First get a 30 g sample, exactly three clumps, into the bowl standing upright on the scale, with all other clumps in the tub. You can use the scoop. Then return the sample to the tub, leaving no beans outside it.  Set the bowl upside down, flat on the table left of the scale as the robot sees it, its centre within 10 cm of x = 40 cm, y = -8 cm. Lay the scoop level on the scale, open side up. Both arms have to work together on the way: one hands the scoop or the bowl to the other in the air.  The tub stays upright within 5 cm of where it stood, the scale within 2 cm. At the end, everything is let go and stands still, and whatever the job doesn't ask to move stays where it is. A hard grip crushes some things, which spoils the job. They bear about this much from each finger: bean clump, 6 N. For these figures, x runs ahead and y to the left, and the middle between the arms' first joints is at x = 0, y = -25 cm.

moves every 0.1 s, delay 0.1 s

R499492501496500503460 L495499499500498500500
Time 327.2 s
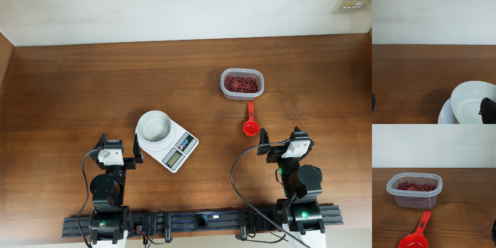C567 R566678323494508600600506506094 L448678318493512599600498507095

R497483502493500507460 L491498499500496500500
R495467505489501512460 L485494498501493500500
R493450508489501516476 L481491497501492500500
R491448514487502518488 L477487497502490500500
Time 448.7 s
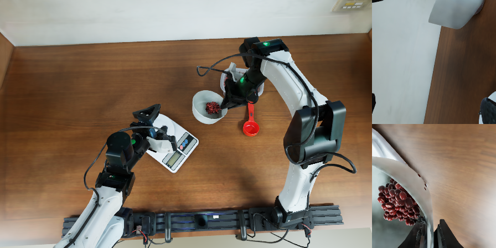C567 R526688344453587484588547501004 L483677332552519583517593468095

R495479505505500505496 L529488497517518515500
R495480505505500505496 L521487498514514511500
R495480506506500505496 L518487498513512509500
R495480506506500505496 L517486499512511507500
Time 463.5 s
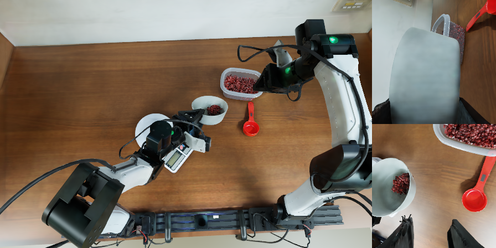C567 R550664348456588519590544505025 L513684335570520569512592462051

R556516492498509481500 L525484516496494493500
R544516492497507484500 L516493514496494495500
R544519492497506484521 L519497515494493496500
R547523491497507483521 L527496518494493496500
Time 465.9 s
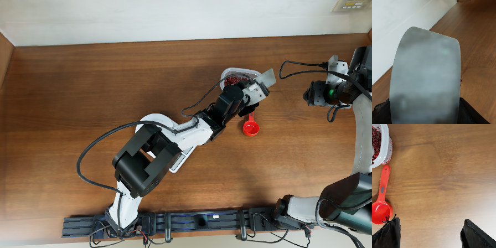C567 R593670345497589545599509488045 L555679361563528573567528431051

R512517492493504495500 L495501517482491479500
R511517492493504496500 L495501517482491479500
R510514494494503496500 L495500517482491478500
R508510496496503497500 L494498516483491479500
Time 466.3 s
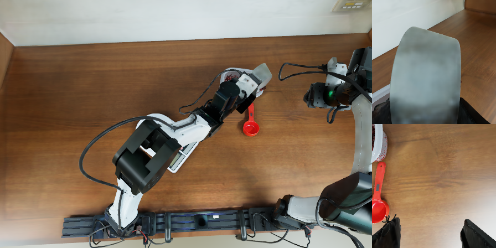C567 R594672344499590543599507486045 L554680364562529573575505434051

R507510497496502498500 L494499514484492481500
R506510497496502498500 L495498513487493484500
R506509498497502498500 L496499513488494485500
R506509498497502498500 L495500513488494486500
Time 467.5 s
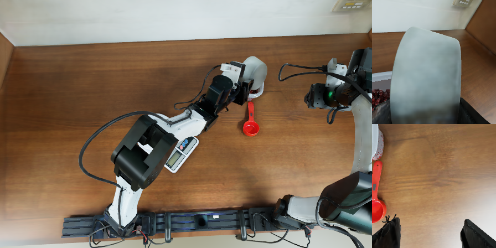C567 R594673343500591543599506486045 L550679369563529572576462448051

R505507498497502498500 L498503507
R505507498497502499500 L498502507
R505507498497502499500 L498502507
R505507498497501499500 L499502507
R505507498497502499500 L498503507
R505507498497502498500 L498502507
R505507498497501498500 L498503507
R504507498497501499500 L498503507
R504508498497501499500 L498503507
R504507498497501499500 L498503507
R505508498497501499500 L498503507
R505507498497501498500 L499502506
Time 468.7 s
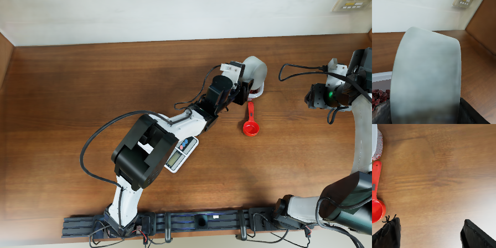C567 R595673343501591542599506486045 L550680369563528572576461448051

R505507498497502498500 L499499504
R505508498497502498500 L499497503
R504507498497501499500 L500497502
R504507498497501499500 L500497502
R504507499497501499500 L499497502
R504507499497501499500 L499498502
R504507499497502498500 L499498502
R504507498497502498500 L499498502
R504507498497501499500 L499498502
R504507499497501499500 L499498502
R504507499497501499500 L491489503498497498500
R504507498497501499500 L482479503495495495500
R504507498497501499500 L468475503492493491500
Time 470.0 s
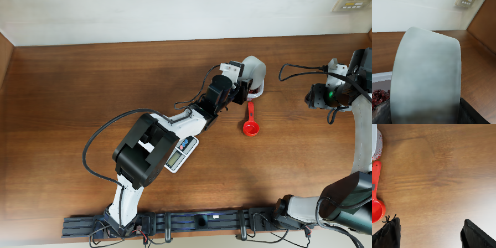C567 R595673343501591542599506486045 L548682371562531572578460451051

R504507498497502499500 L459466501492491487500
R505507498497502498500 L458469496492492487500
R505507498497502498500 L458485493490493488500
R504507498497501499500 L458500490489494489500
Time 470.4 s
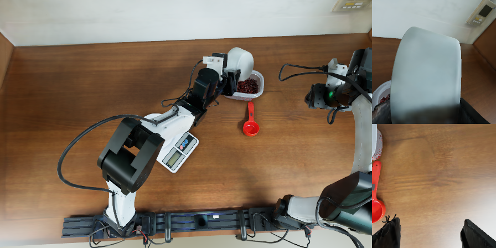C567 R595673343501591542599506486045 L536673374557528577577449461051

R504507499497501499500 L457507489488495489500
R504507499497501499500 L468503489491497491500
R504507499497501499500 L469498489492497490500
R504507498497501499500 L466497489492497489500
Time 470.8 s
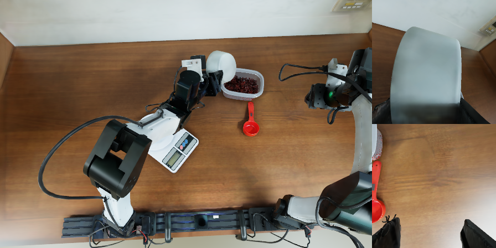C567 R595673343501591542599506486045 L523677374553531579575439474051

R504507498497501498500 L460499488491496488500
R505507498497502498500 L469499490493497490500
R505507498497502499500 L470500488493497490500
R504507499497501499500 L467501488492497490500
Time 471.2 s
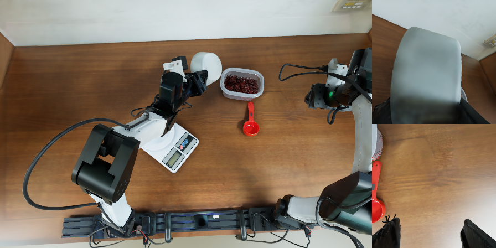C567 R595673343501591542599506486045 L510678374550532580570430484051

R504507499497501499500 L462502487490497489500
R504507498497501499500 L470499489493498491500
R504507499497501499500 L471501487492498490500
R504507499497501499500 L469504486491498490500
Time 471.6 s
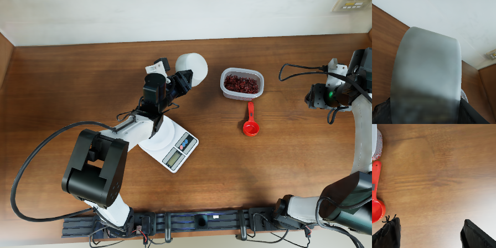C567 R595673343501591542599506486045 L498679374548533581564423494051

R504507498497502498500 L464506486490497489500
R505507498497502498500 L472503488492498491500
R504507498497501499500 L473505486492498491500
R504507499497501499500 L471507484491498490500
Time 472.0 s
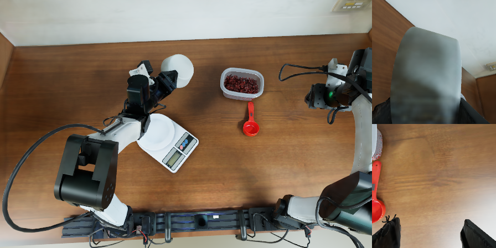C567 R595673343501591542599506486045 L485680374546534582556417503051

R504507499497501499500 L465509483490497489500
R504507499497501499500 L474506485492498491500
R504507499497501499500 L477507482492499490500
R504507498497501498500 L475509479491498489500
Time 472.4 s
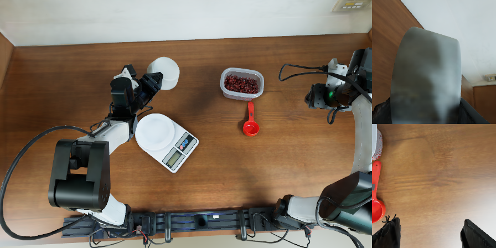C567 R595673343501591542599506486045 L472683372543536583547413514051

R505507498497502498500 L469513476489497488500
R504507498497502499500 L480509480492499491500
R504507499497501499500 L482509479493499491500
R504507499497501499500 L479510476492499490500
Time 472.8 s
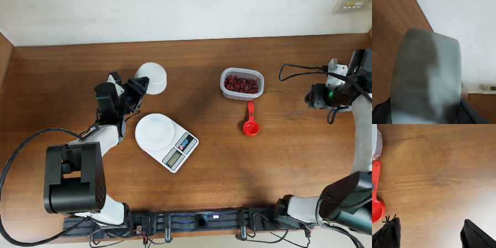C567 R595673343501591542599506486045 L462686369541539582538411523050

R504507499497501499500 L472513474490498489500
R504507499497501499500 L479510478492498491500
R504507499497501499500 L482511478493499491500
R504507499497501499500 L481513476492499490500
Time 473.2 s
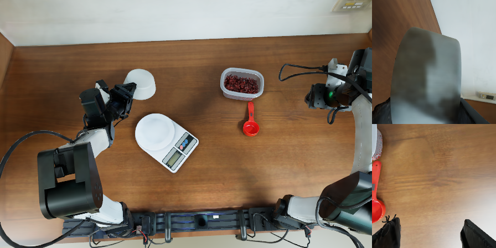C567 R595673343501591542599506485045 L451690365539542582529410532050

R503507499497501499500 L478516475491498489500
R503506499 L488512479494500491500
R502505499 L499517483495502493500
R502505499 L504523484495503494500
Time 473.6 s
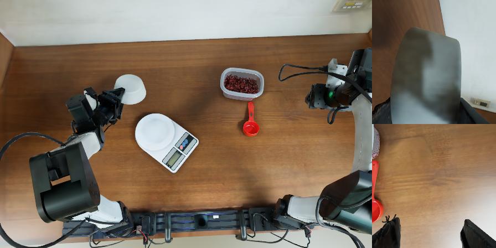C567 R595673343502591542599505485045 L442692362538542582520409537050

R501505499 L503528485495502495500
R501505499 L503528485494502495500
R501505499 L506521486495502496500
R501505499 L507518487496502496500
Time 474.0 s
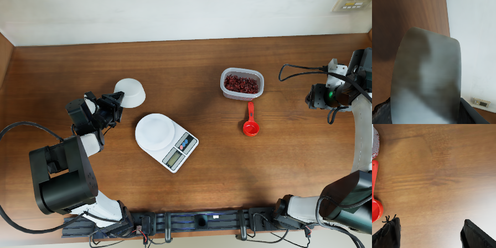C567 R595673343502591542599505485045 L440698361539543582518410539050

R501505499 L508517488497502497500
R501505499 L508520487496502497500
R501504499 L508520487495502497500
R500503499 L508519487496502497500
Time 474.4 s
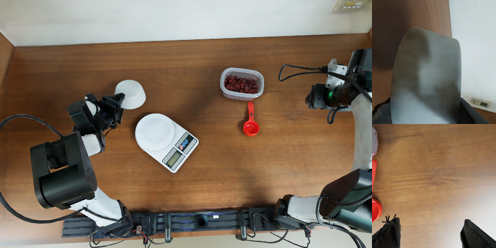C567 R596674343502591541599504485045 L440701361539542582518409539050

R500502499 L508517488496502497500
R500502499 L508516487496502497500
R500502499 L508513487496502497500
R500502499 L508511487496503497500
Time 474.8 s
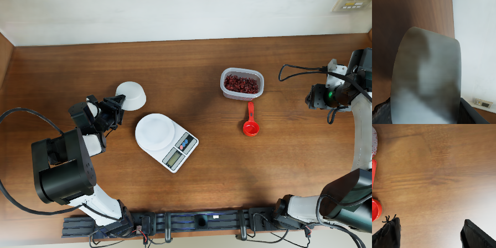C567 R596674343502591541599504485045 L440702361539542582518409538050

R500502499 L508511487496502497500
L507510488496502497500
L507511488496502497500
L508510488496502497500
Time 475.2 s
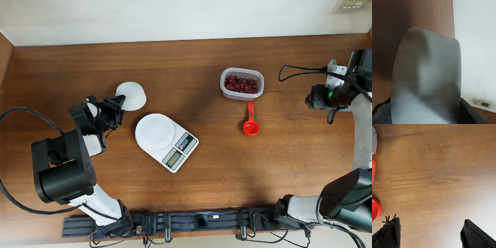C567 R596674343502592540599504485045 L440702361539542582518409538050

L508510488496502497500
L508510488496502497500
L508510488496502497500
L508510488496502497500
L507510488496502497500
L508510488496502497500
L506507490497502498500
L506506491497502498500
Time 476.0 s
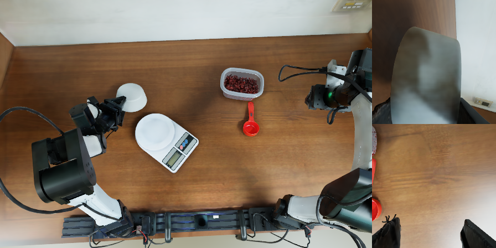C567 R596674343502592540599504485045 L441703360540543581517410539050

L506506491498502498500
L505506492498502498500
L505506492498502498500
L505506492498501499500
L505506492498501499500
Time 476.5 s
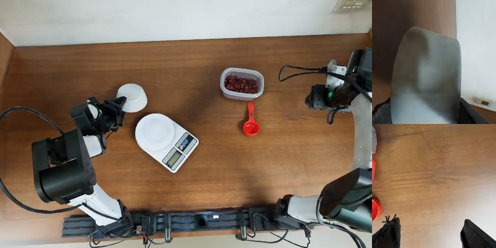C567 R596674343502592540599504485045 L441704359540543581517410540050

L505506492498501499500
L504505493
L504505493
L504505493
L504505493
L504505493
L504505493
L505507493
L505506495
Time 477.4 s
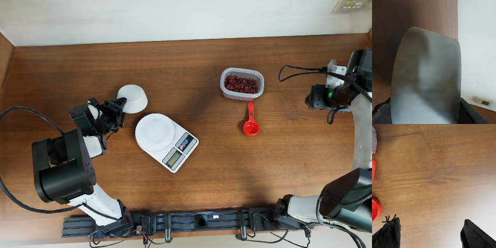C567 R596674343502592540599504485045 L442704358541543580516410540050

L505507497
L505508497
L505510496
L504510496
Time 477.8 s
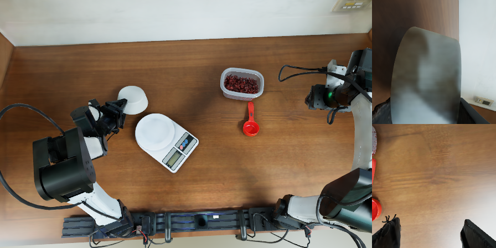C567 R596674343502592540599504485045 L442706358540543581516410540050

L504510497
L504510497
L504510497
L504509497
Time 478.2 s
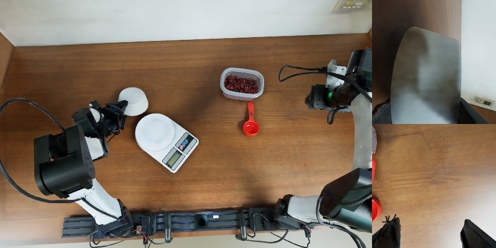C567 R596674343502592540599504485045 L442708358540543581516410540050

L504509498
L504511497
L504513496497501499500
L504514496496501499500
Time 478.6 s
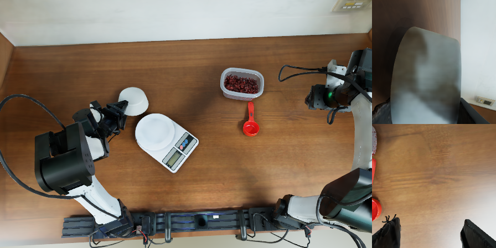C567 R596674343502592540599504485045 L442709358540542581517409538050

L504516495496500499500
L500500500500500500500
hold
hold
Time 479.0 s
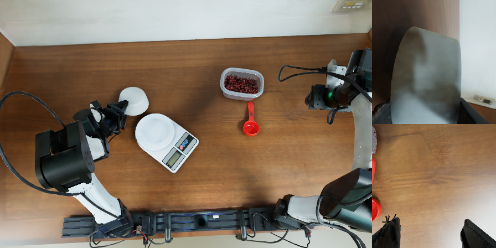C567 R596674343502592540599504485045 L442709359541540582517409537050

hold
L501500500500500500540
L501499500500500500540
R500500500500501500500 L500498500500500500526
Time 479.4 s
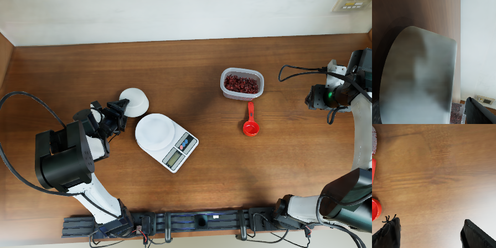C567 R596674343502592540599504485045 L442709358541541581517409537078

L500497500500500500506
R496502501499502500500 L499498499498500502500
R491505501 L498499498495500503500
R479512503 L497499497493500506500
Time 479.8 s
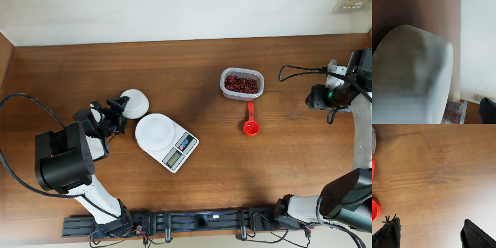C567 R596675343503592540599504483045 L442709358542542580517409539094

R467517505 L495498498492499508500
R466513506500501500500 L494498499494499509500
R466510505 L493497501495499510500
R465508507503503499500 L493496501494499510500
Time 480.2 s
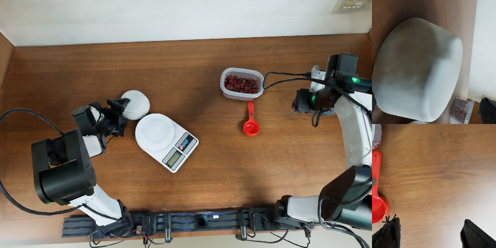C567 R586683343502594535599504484045 L442710355542554573519416551094

R462511506503503499500 L492496501494499511500
R462511506503504500500 L491492499493500512500
R462511506503505500500 L489489498493500513500
R464511506503505500500 L489486498494501513500
